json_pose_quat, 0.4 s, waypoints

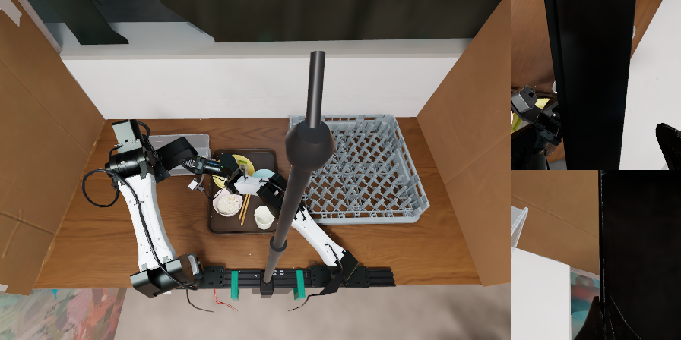R 391 319 186, 11 97 24, -56 -14 82, 3. L 290 357 348, 56 23 -80, 66 46 59, 90. Camera -140 43 1006, 51 0 -86, -1 -100 0
{"right": {"position": [0.391, 0.319, 0.186], "rotation": [0.263, -0.142, 0.601, 0.741], "gripper": 0.003}, "left": {"position": [0.290, 0.357, 0.348], "rotation": [0.202, 0.455, 0.831, 0.247], "gripper": 0.090}}

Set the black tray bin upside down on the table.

{"right": {"position": [0.392, 0.316, 0.196], "rotation": [0.269, -0.138, 0.595, 0.744], "gripper": 0.000}, "left": {"position": [0.293, 0.357, 0.340], "rotation": [0.158, 0.492, 0.840, 0.167], "gripper": 0.091}}
